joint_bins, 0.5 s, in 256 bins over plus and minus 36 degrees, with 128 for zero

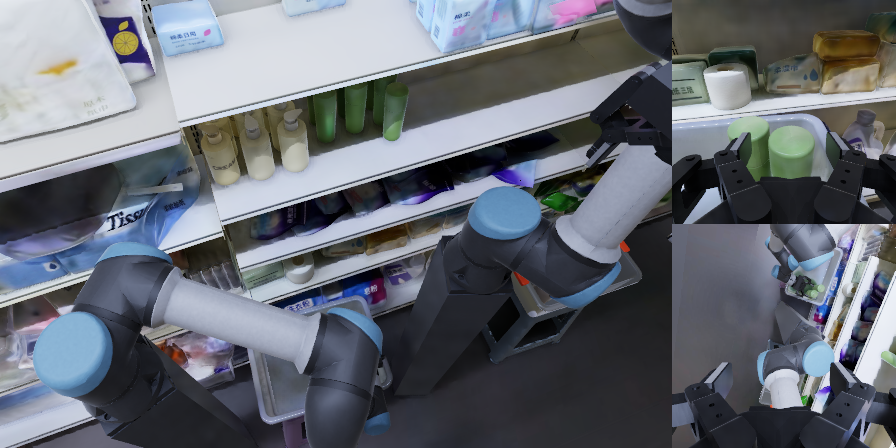R joints -132 -112 66 -40 -95 14, -196 -268 602, 10 -2 -99, 96 27 9, 85. L joints -233 14 74 -127 -29 -143, 71 -146 -464, 94 -17 -31, -18 -98 -1, 66. Camera -327 66 939, 49 -17 -85, -34 -94 0

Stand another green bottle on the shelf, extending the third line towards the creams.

128 128 128 128 128 128 255 143 139 68 208 95 89 199
